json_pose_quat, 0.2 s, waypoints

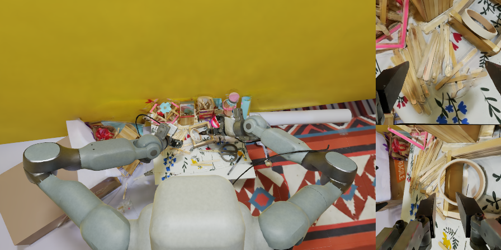R 477 -56 95, 16 74 -66, 29 -67 -68, 25. L 452 81 122, 45 -28 -85, -54 -84 -1, 85. Camera 9 9 1287, 40 1 -92, -2 -100 -2
{"right": {"position": [0.477, -0.056, 0.095], "rotation": [0.391, -0.905, -0.104, -0.133], "gripper": 0.025}, "left": {"position": [0.452, 0.081, 0.122], "rotation": [0.075, 0.922, -0.268, 0.268], "gripper": 0.085}}

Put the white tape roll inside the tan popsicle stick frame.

{"right": {"position": [0.477, -0.048, 0.092], "rotation": [0.400, -0.901, -0.106, -0.129], "gripper": 0.024}, "left": {"position": [0.453, 0.081, 0.122], "gripper": 0.086}}
